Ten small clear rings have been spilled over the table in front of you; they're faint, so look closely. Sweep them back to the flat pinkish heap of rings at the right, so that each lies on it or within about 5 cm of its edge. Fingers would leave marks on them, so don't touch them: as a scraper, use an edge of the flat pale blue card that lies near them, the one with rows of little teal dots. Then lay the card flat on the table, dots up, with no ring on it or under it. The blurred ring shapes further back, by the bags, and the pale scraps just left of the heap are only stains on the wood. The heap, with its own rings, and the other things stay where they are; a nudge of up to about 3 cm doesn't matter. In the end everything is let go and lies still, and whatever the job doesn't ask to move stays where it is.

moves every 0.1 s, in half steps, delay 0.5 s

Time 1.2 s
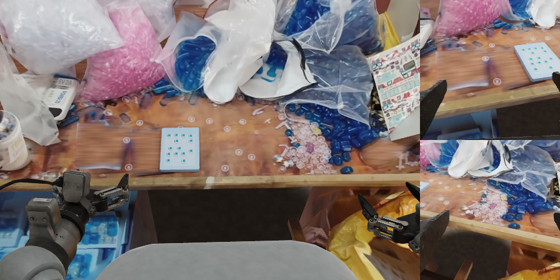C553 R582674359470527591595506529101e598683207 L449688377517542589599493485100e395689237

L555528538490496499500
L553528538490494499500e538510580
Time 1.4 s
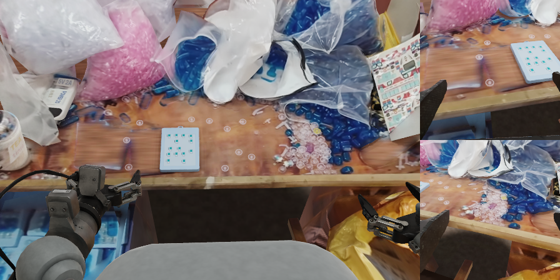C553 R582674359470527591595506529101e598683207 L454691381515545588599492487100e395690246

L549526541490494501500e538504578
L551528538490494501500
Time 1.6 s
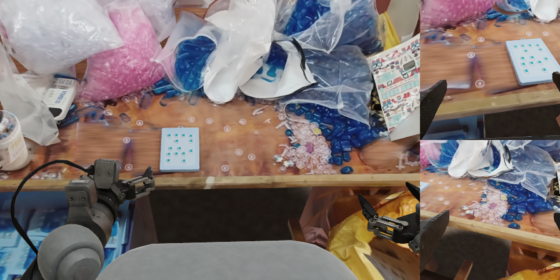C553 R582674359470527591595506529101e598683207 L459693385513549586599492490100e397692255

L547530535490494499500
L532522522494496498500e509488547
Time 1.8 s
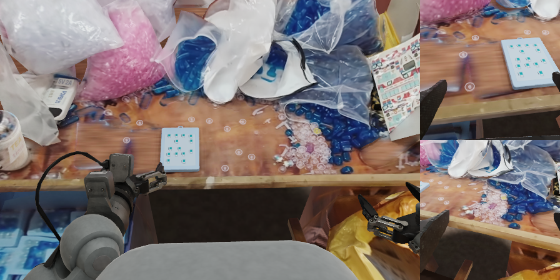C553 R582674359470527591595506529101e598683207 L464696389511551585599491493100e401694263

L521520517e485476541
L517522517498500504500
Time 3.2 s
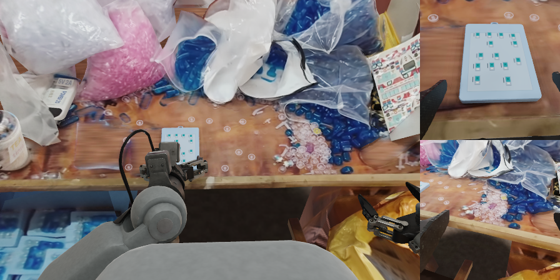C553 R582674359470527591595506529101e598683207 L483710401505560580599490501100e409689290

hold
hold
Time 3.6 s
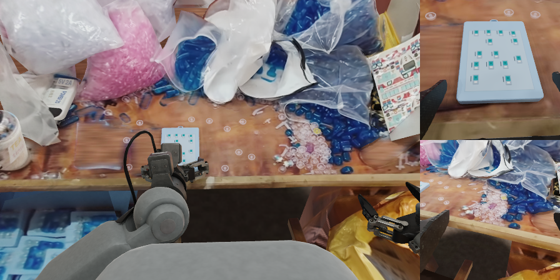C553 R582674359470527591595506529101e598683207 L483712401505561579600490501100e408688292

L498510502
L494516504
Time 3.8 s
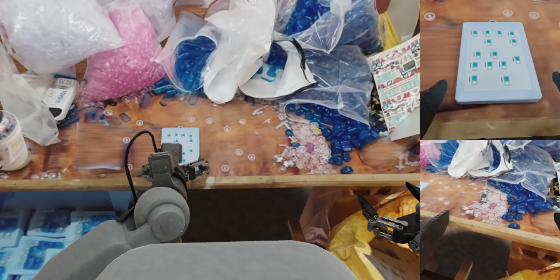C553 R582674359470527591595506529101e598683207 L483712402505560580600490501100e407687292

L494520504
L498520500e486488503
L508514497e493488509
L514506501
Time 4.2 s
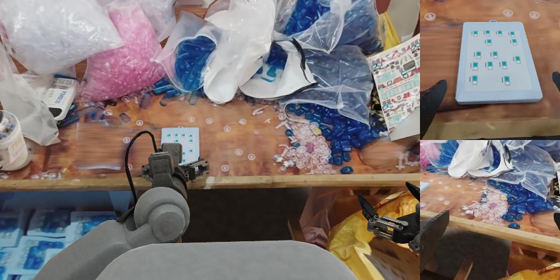C553 R582674359470527591595506529101e598683207 L483712402505560580600490501100e407687292

L512504501500502504500
L504504500501502510500
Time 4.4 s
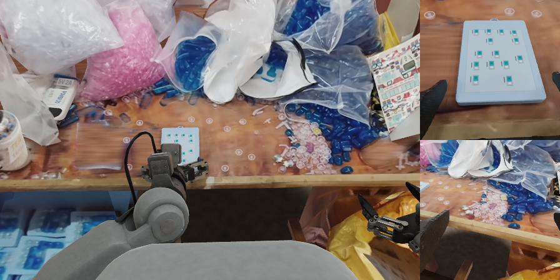C553 R582674359470527591595506529101e598683207 L483713402505560580600490501100e407687292

L502504500501500512500
L504504500499500510500
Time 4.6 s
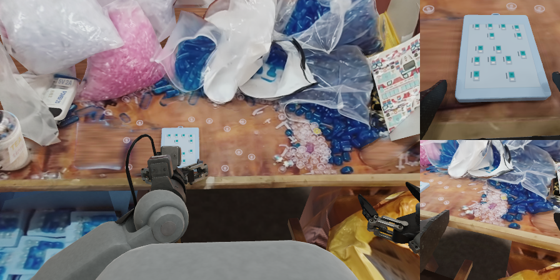C553 R582674359470527591595506529101e598683207 L483716402505560580600490501100e406686293

L504504500498500506500e501490516
Le495490510
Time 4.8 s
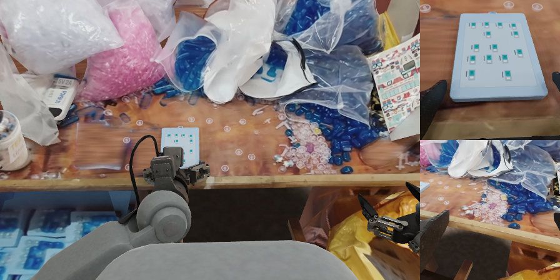C553 R582674359470527591595506529101e598683207 L484716402505560579600491501100e406686294

L500498502500502500484
L498500500500500500484
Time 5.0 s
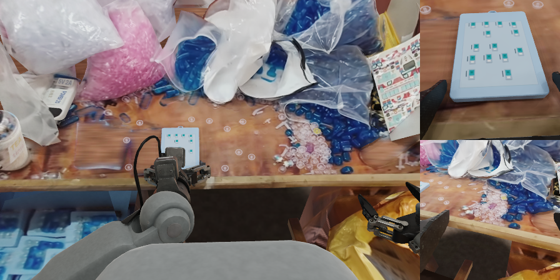C553 R582674359470527591595506529101e598683207 L484717402502560580600495501100e407686294

L500498500500500500488
L502498500500500500489
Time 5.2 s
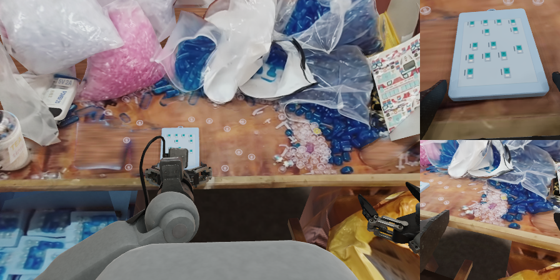C553 R582674359470527591595506529101e598683207 L484717402500561579600498501100e408686296

L502500500500500500489
L502500500500500500489
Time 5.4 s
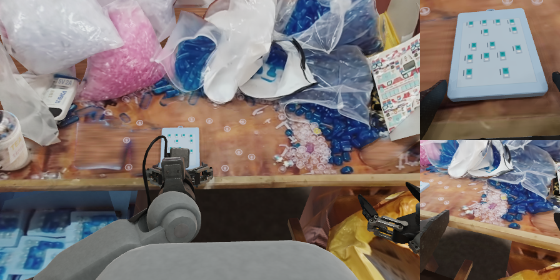C553 R582674359470527591595506529101e598683207 L484717402500561579600499501099e408685297

L498488500
L494474500
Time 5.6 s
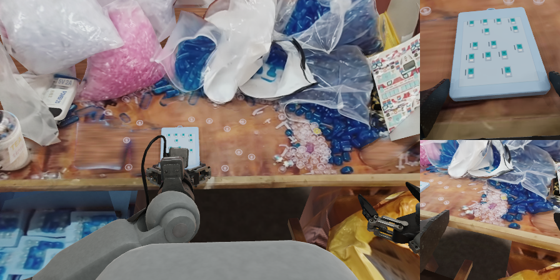C553 R582674359470527591595506529101e598683207 L484717402500561579600499501096e408684297

L494466502
L492466503
L494478500e489484509
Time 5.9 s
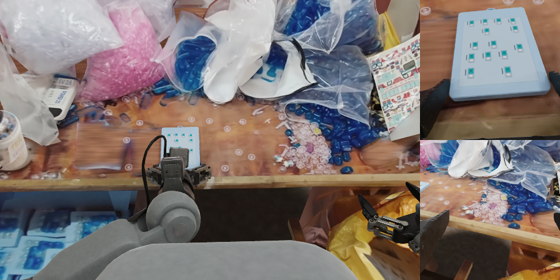C553 R582674359470527591595506529101e598683207 L484717402500561579600499501096e408684297

L496490502e488488507
hold
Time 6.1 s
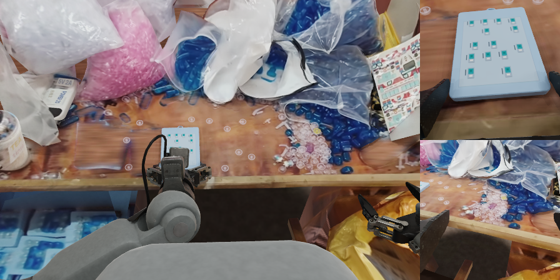C553 R582674359470527591595506529101e598683207 L484716402500561579600499501096e408684297

hold
hold
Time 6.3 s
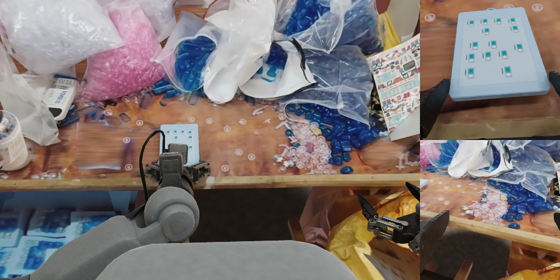C553 R582674359470527591595506529101e598683207 L483713402500561579600499501096e407683298

hold
L478500500
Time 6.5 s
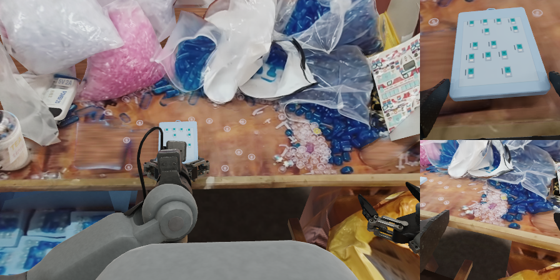C553 R582674359470527591595506529101e598683207 L483711402500561579600499501096e407682299

L458500497
L440498496
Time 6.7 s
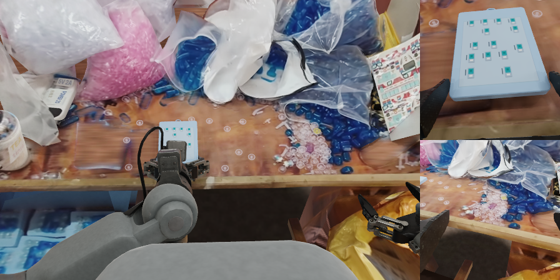C553 R582674359470527591595506529101e598683207 L483711402500561579600499501096e406682299

L436498497
L432498497
L433498495e444462468
L433498495e444460468
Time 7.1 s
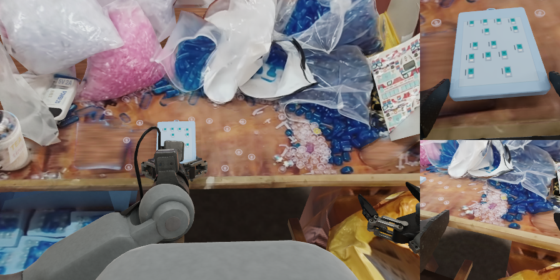C553 R582674359470527591595506529101e598683207 L480711402500561579600499501096e404681298

L432496497
L432498497
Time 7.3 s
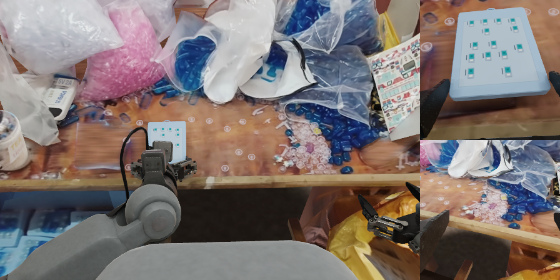C553 R582674359470527591595506529101e598683207 L474711402500561579600499501096e399679295

L431500495
L431500495
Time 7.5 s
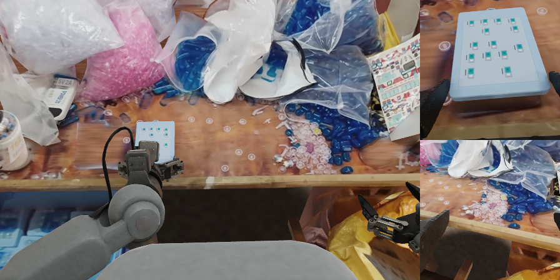C553 R582674359470527591595506529101e598683207 L467711402500561579600499501096e394676291

L431498495
L431498495
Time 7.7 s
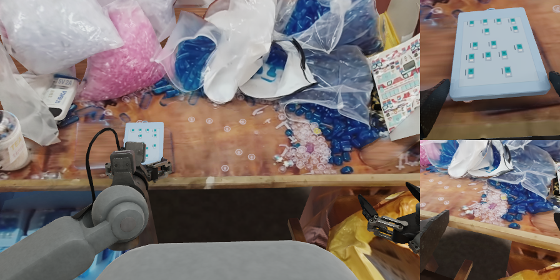C553 R582674359470527591595506529101e598683207 L460711401500561579600499501096e388672288

L431500495
L439510494
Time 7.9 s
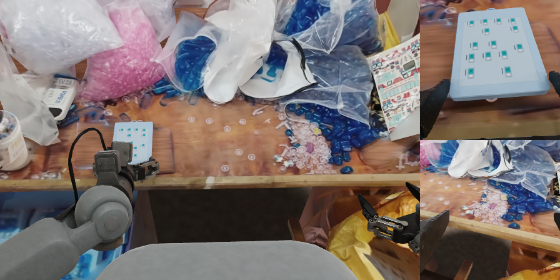C553 R582674359470527591595506529101e598683207 L453711401500561579600499501096e383668284

L445520494
L467530492
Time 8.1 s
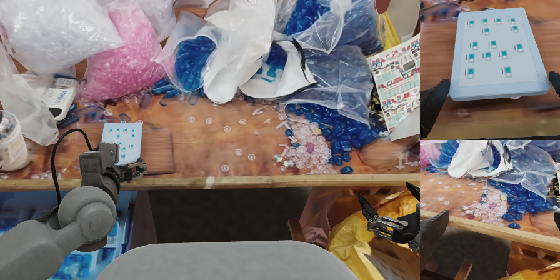C553 R582674359470527591595506529101e598683207 L446711401500561579600499501096e379665280

L481532493
L508524495
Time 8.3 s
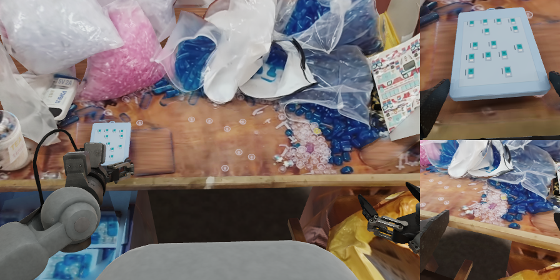C553 R582674359470527591595506529101e598683207 L439711400500561579600499501096e376661276

L522510498
L548502501
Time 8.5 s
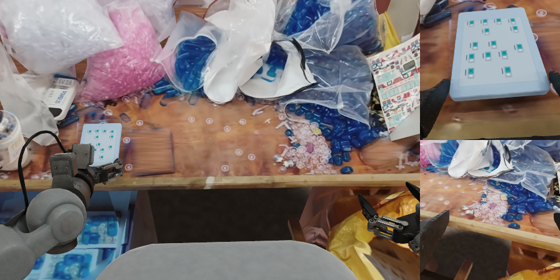C553 R582674359470527591595506529101e598683207 L434712400500561579600499501096e373658273

L564500503
L574500503
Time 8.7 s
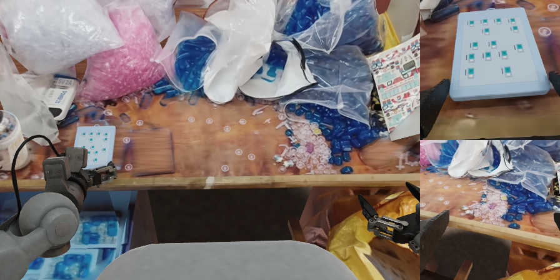C553 R582674359470527591595506529101e598683207 L431714399500561580600499501096e373657271

L574498503
L574498503
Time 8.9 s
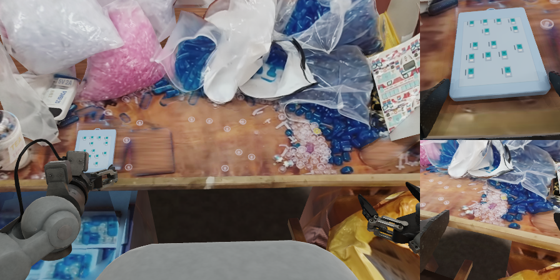C553 R582674359470527591595506529101e598683207 L432717399499561579600499502096e374659272

L574498503
L572498503500504500490
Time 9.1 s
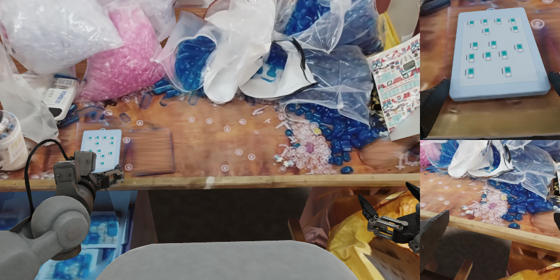C553 R582674359470527591595506529101e598683207 L436717399499561579600499502096e375661274

L572500503
L571500505e548538533
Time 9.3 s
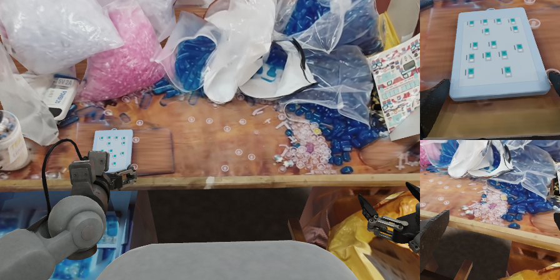C553 R582674359470527591595506529101e598683207 L443717399499561579600499502096e379665278

L572502503
L570502503
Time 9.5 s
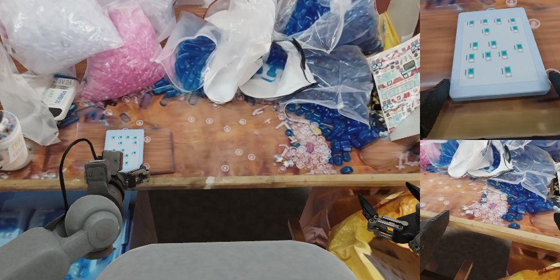C553 R582674359470527591595506529101e598683207 L451717400499561579600499502096e383669282

L568502503498502500490
L571500505
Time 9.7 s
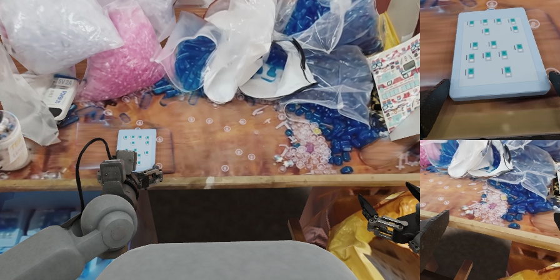C553 R582674359470527591595506529101e598683207 L458716400500561579600499500096e387672285

L571500505500504500490
L570500503
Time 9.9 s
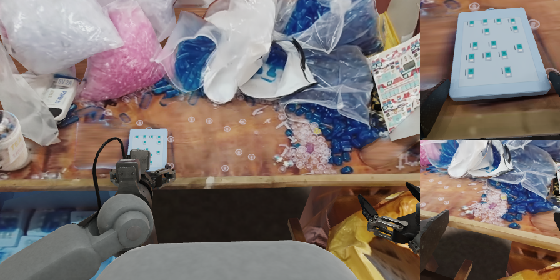C553 R582674359470527591595506529101e598683207 L467716400500561579600499500096e393677289

L568502501500504500490
L570500503
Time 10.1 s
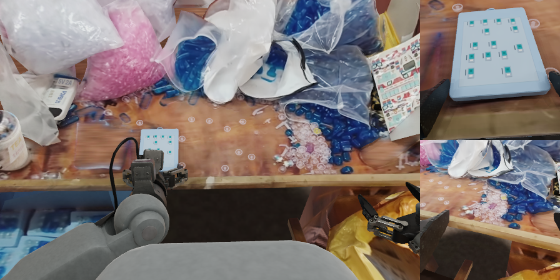C553 R582674359470527591595506529101e598683207 L472717400501561579600499500096e397679292

L568502503500504500490
L570500503
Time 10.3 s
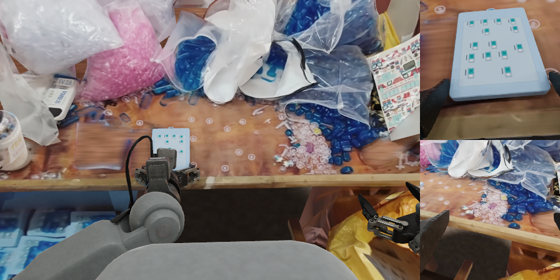C553 R582674359470527591595506529101e598683207 L480716401501562579600499499096e402681295

L568502501500504500490
L572502501500506500490
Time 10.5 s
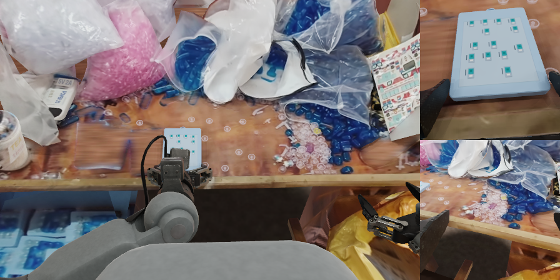C553 R582674359470527591595506529101e598683207 L487716401503561579600499498096e407683298

L568502501500506502490
L570500499500506502490e544492529
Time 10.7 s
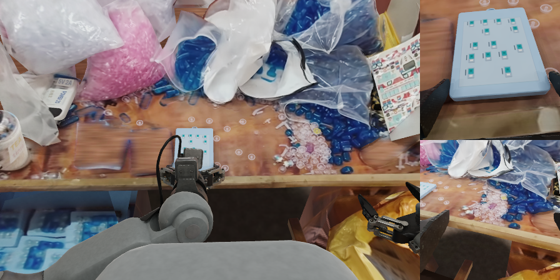C553 R582674359470527591595506529101e598683207 L494716401504561579600499496096e413684301

L568500499500506500490e542488529
L570500503500508500490
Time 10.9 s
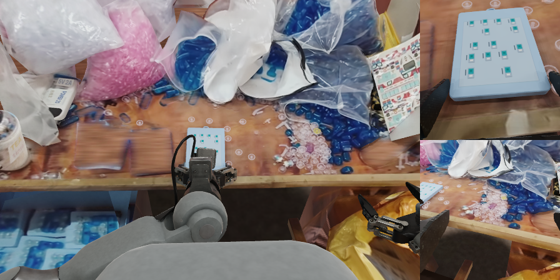C553 R582674359470527591595506529101e598683207 L501716401505561579600498495096e418685303

L570502503500508500490
L564502503500508502490
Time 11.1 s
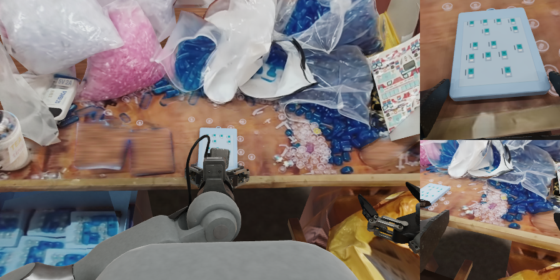C553 R582674359470527591595506529101e598683207 L509716401507561579600498493096e423686306

L556502504500508502490
L540500503e522480525
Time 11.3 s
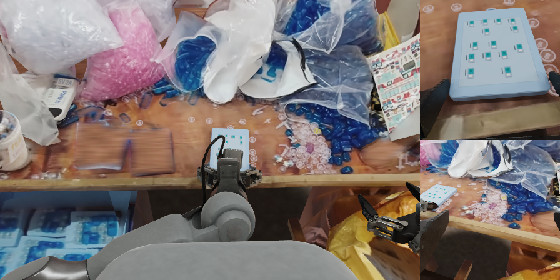C553 R582674359470527591595506529101e598683207 L516716401508561579600499491096e428685308

L526500502e514478523
L496496504
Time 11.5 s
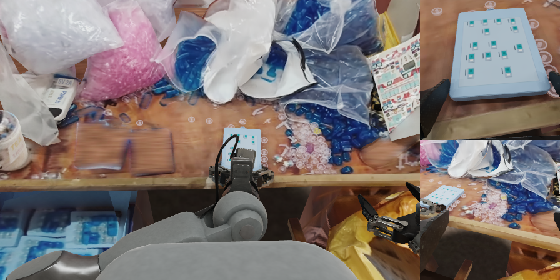C553 R582674359470527591595506529101e598683207 L523716401511561578599498488096e432685311

L476494502
L456484501500498500490
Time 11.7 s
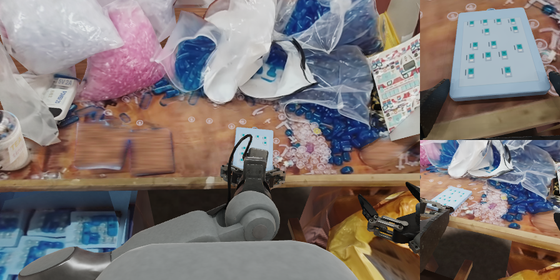C553 R582674359470527591595506529101e598683207 L529716401513561578599499485096e436684312

L454472501500496498490
L466476502e471482508
